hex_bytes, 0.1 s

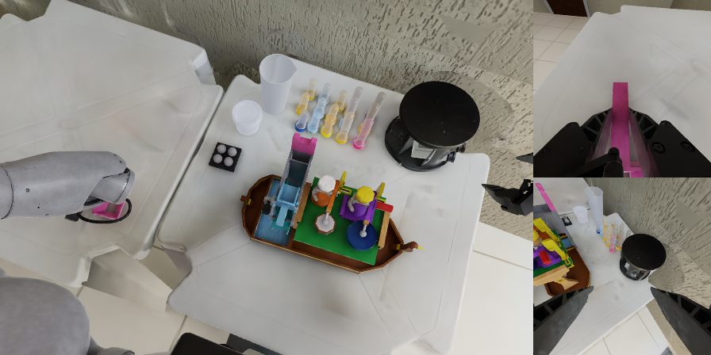R 431 610 268, -25 79 57, 81 -16 57, 82. L -469 855 311, -63 77 12, 20 0 98, 22. Camera 897, 0 92 39, 100 0 0

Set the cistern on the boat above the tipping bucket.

80080080080080080000E85F80F7927F87FE7FCFFF
